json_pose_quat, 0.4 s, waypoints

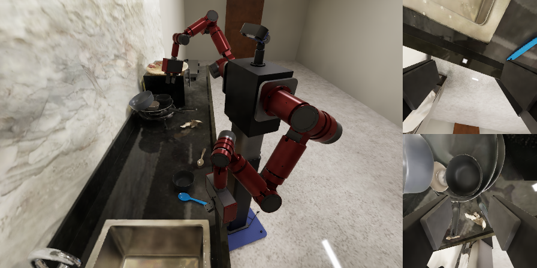R 341 -493 269, 26 8 -96, -82 -51 -26, 43. L 378 436 79, -4 0 -100, 3 -100 0, 78. Camera 587 818 730, -28 -78 -56, -94 34 0
{"right": {"position": [0.341, -0.493, 0.269], "rotation": [0.100, -0.864, 0.485, -0.094], "gripper": 0.043}, "left": {"position": [0.378, 0.436, 0.079], "rotation": [0.001, 1.000, 0.015, -0.022], "gripper": 0.078}}

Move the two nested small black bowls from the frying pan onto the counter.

{"right": {"position": [0.355, -0.504, 0.235], "rotation": [0.110, -0.811, 0.570, -0.075], "gripper": 0.036}}
